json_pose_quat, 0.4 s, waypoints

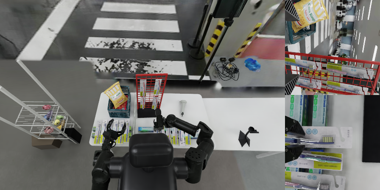R 376 -111 108, 9 1 -100, 6 -100 0, 21. L 403 217 289, 94 -33 -3, -32 -94 9, 106. Camera -89 33 1429, 54 0 -84, 1 -100 1
{"right": {"position": [0.376, -0.111, 0.108], "rotation": [0.002, -0.999, -0.029, -0.046], "gripper": 0.021}, "left": {"position": [0.403, 0.217, 0.289], "rotation": [0.146, 0.714, -0.087, 0.680], "gripper": 0.106}}

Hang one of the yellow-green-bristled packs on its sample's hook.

{"right": {"position": [0.379, -0.100, 0.131], "rotation": [0.004, -0.989, -0.030, -0.143], "gripper": 0.014}, "left": {"position": [0.357, 0.220, 0.303], "rotation": [0.289, 0.792, -0.101, 0.528], "gripper": 0.087}}
